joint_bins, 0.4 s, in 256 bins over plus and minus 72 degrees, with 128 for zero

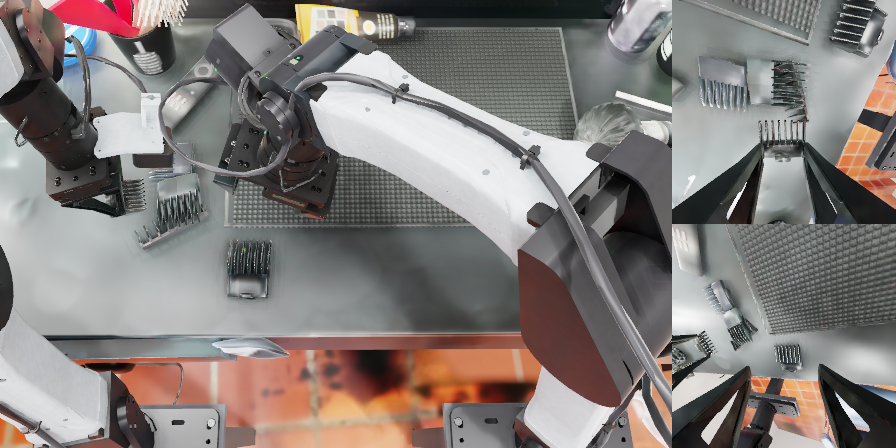R joints 44 108 85 -55 -13 59, 262 76 102, -1 31 -95, -23 -93 -30, 73. L joints 11 104 73 -69 7 87, 281 262 66, -15 -15 -98, -95 -24 18, 44. Camera 7 3 701, 34 -1 -94, -1 -100 1

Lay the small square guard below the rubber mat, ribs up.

128 127 128 128 128 128 194 127 128 128 128 128 126 87
